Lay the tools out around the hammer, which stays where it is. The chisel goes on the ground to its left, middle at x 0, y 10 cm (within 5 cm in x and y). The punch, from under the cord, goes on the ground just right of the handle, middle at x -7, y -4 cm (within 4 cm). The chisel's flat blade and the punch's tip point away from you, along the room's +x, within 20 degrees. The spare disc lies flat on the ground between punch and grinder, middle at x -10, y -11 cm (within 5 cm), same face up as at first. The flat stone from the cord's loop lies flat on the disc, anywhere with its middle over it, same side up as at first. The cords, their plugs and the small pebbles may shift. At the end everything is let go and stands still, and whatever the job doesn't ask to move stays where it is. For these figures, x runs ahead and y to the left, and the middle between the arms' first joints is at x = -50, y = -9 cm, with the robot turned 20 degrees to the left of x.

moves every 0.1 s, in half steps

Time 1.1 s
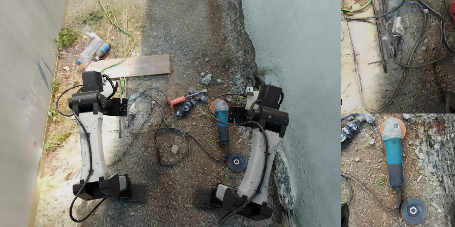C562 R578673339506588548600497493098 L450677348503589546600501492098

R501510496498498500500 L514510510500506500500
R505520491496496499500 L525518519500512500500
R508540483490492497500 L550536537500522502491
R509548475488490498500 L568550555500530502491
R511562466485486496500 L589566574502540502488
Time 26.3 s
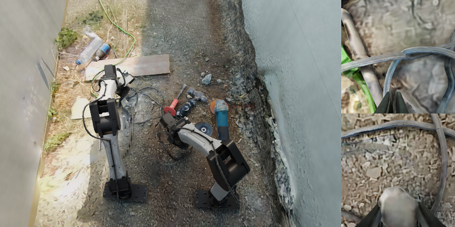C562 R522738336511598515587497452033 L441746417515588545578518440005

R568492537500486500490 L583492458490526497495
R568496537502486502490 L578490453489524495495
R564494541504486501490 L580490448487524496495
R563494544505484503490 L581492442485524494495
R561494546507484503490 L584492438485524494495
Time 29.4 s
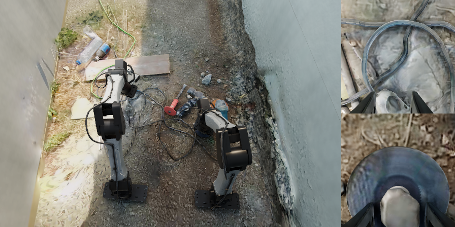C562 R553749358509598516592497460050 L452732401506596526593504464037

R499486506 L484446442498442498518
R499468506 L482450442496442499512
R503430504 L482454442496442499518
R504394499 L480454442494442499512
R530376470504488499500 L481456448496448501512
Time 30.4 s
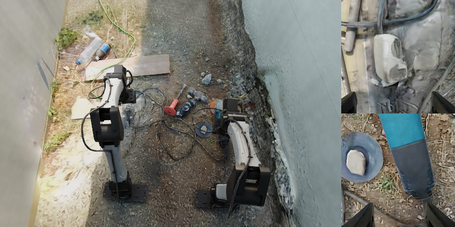C562 R571721342508597523597498474050 L450730387497599514599501510069

R541462419498454498500 L495458495510496503500
R525472436498458500500 L495458495510496503500
R506486459496468503500 L495460497508498503500
R495496477496478503500 L496474501506498501500
R488498488498486502500 L498492500
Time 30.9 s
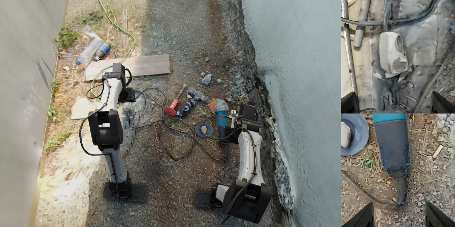C562 R577717333505597522600497491050 L449725386496598518599502512069

R489498493500492502500
R491498495501494504500
R491496495
R493496495
R495496497
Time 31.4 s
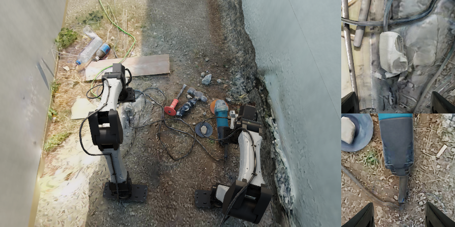C562 R576717333503597522600499494050 L449725386496598518599502512069

hold
hold
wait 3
L499518506
L499534510
L500556512
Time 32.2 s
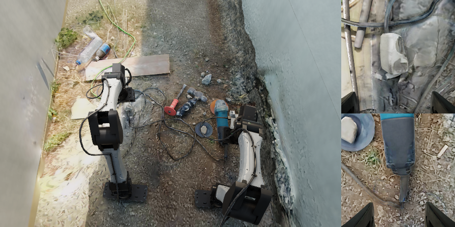C562 R576716333502597523600499495050 L449725386496598519599502512069

L500580514
L499588508
L499580508
L501568506
L501562506
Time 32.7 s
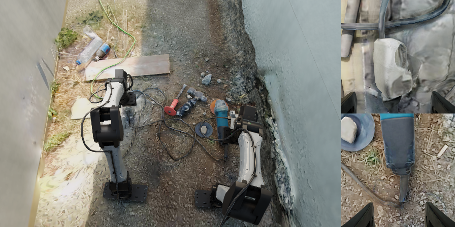C562 R576716333502597523600499495050 L449737387496598517599502512069

L501564504
L501566504
L500552502
L500536502
L502522500
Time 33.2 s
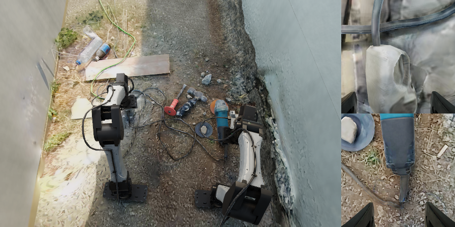C562 R576716333502597523600499495050 L449744388496598518599502512069

L502518500
L501520496
L501520494
L501520494
L501514494
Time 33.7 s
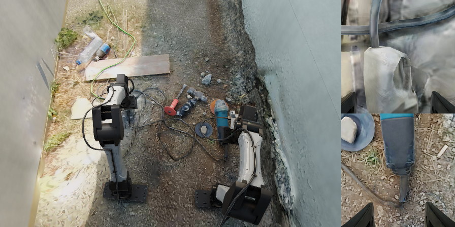C562 R576716333502597523600499495050 L449745387496598518599502512069

L502508498
hold
hold
hold
hold
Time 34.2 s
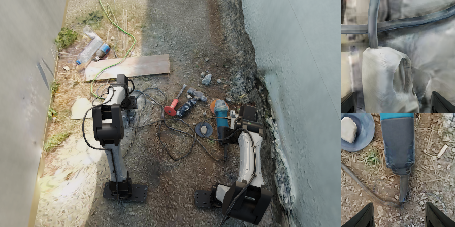C562 R576716333502597523600499495050 L449746387496598518599502512069

L502500498500500500460
L502500498500500500460
L500500500500500500476
L502498500500500500481
L502498500500500500481
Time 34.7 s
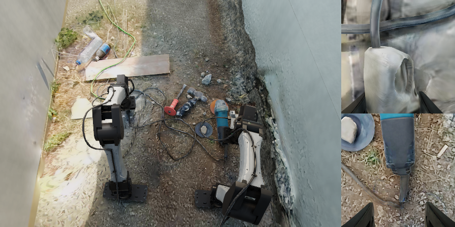C562 R576716333502597523600499495050 L449746387496598518599502512045

L500498500500500500481
L500482500
L500466500
L504456499500504500490
L508446497502508500490
L513448494504516499490
L517452492506524499490
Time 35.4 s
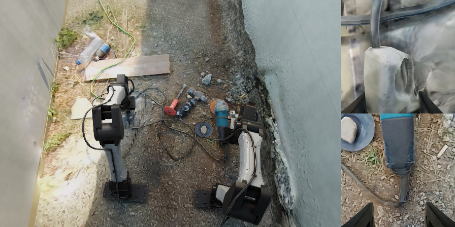C562 R576716333502597523600499495050 L449745386496599515599502510045

L521450489508530499490
L524454484508532499490
L528460482508534499490
L530464484508534499490
L529466490508534497490
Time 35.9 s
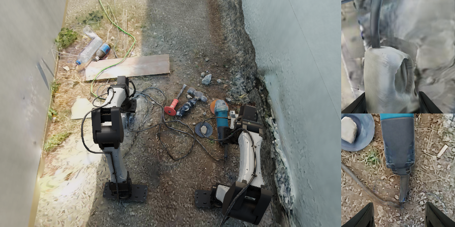C562 R576716333502597523600499495050 L451743381499599514600502493045

L528468496510534497490
L524478499512526496490
L522488499510520499490
L519494503512512498490
L514498512512510498490
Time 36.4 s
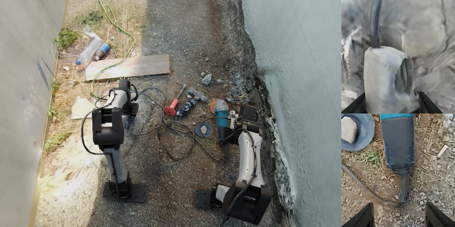C562 R576716333502597523600499495050 L453746378501599513599501483045

L512490516512508498490
L512490514510506499490
L510490515510506499490
L510490515510506497490
L512490516510506497490
L512490516510506497490
